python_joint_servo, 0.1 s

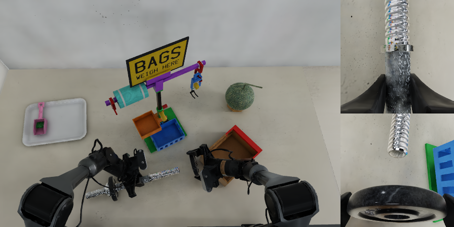R joints 13 96 -26 -81 -41 -21, 248 -106 69, 26 69 -68, 75 29 59, 96. L joints -24 97 -40 -43 42 83, 196 101 54, -15 -43 -89, -94 -22 26, 25. Camera -2 -7 1046, 43 -1 -90, -2 -100 0
right.servo_j([0.225, 1.677, -0.454, -1.407, -0.723, -0.366])
right.gripper.move(0.096)
left.servo_j([-0.420, 1.695, -0.701, -0.754, 0.731, 1.456])
left.gripper.move(0.025)

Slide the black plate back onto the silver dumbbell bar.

right.servo_j([0.303, 1.701, -0.454, -1.353, -0.766, -0.384])
right.gripper.move(0.055)
left.gripper.move(0.000)
